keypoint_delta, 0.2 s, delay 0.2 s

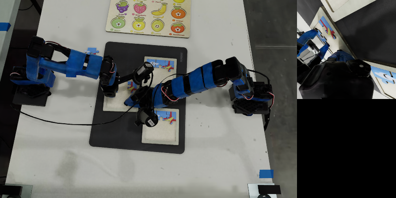R -43 672 217, -78 63 -5, 55 64 -53, 0. L -102 662 264, -3 100 1, -2 1 -100, 36. Camera 681, 2 94 33, 100 -2 0

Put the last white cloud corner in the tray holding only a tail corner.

R507510498498498502503503497 L502498503502500506502500493
